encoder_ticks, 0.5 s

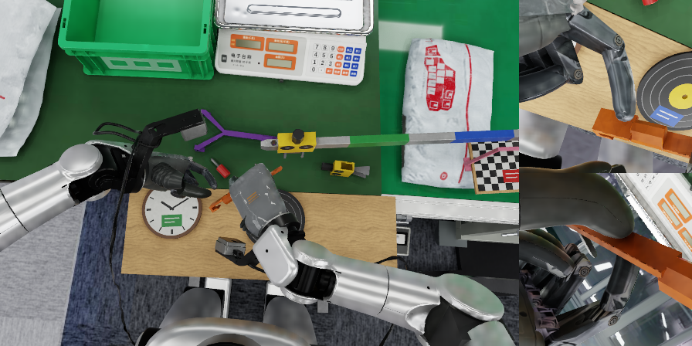R joints -39 -9 80 -99 83 47 25, 338 9 139, 60 -23 -77, 68 64 35, 4, tips 60 147 90, 64 134 128, 26 100 80, 22 99 84, 8 124 87. L joints -46 29 -71 -80 71 -11 35, 327 77 156, -48 -86 -18, -52 11 85, 26, tips 40 -133 113, 23 -138 146, -11 -109 87, -17 -112 85, -26 -133 88. Camera 209 -22 908, 20 2 -98, 9 -100 0
1608,1950,2957,917,2994,2586,2331,4,60,147,90,64,134,128,26,100,80,22,99,84,8,124,87,1528,2375,1244,1143,2851,1927,2444,26,40,-133,113,23,-138,146,-11,-109,87,-17,-112,85,-26,-133,88

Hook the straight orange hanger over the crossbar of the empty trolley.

1693,1887,2902,906,2961,2462,2368,0,60,147,91,64,134,128,26,100,80,22,99,84,8,124,87,1497,2391,1209,1087,2666,1912,2370,31,40,-133,112,23,-138,146,-11,-109,87,-17,-112,85,-26,-133,88
